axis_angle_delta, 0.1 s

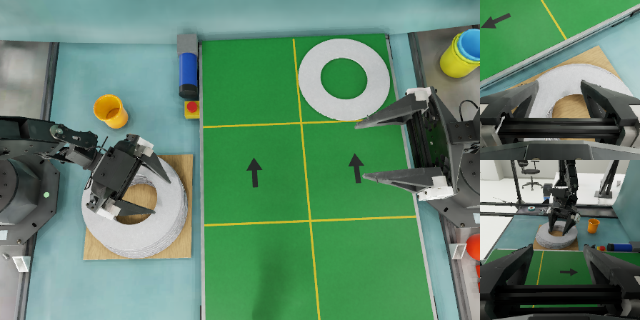R -7 -183 273, -3 99 -12, 100 3 2, 67. L -19 160 75, -32 -64 -70, -88 47 -3, 57. Camera -160 -4 769, 28 0 -96, -4 -100 -1

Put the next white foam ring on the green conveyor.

right position: 0.0 0.0 0.0; rotation: 0.84 0.53 0.04 0.1
left position: -2.0 3.4 -0.6; rotation: 0.22 0.10 -0.97 4.7; gripper: 5.8
